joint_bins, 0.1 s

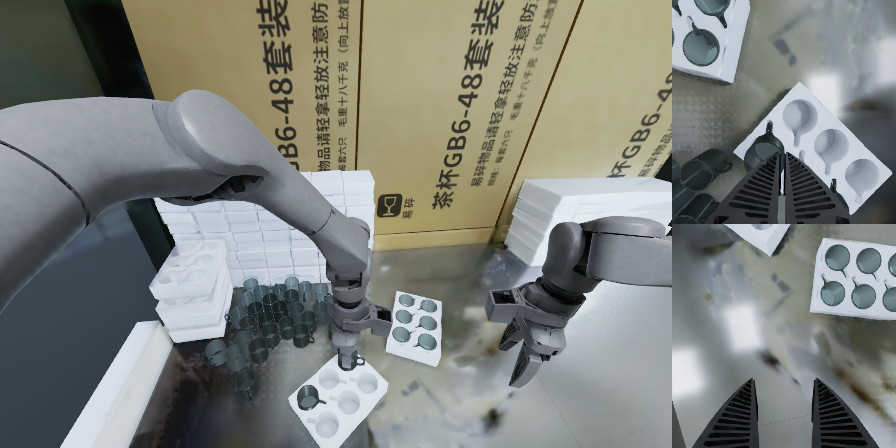R joints 41 -86 -114 -128 11 -53 58, 389 -359 182, 1 0 -100, 98 -21 1, 74. L joints -52 -4 142 -85 -85 37 -19, 440 2 94, 0 0 -100, -100 10 0, 5. Base. Camera 51 24 778, 84 1 -55, 1 -100 0

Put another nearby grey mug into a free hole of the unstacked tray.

128 128 128 128 128 128 128 158 130 128 129 129 128 128 129 0 128 128 128
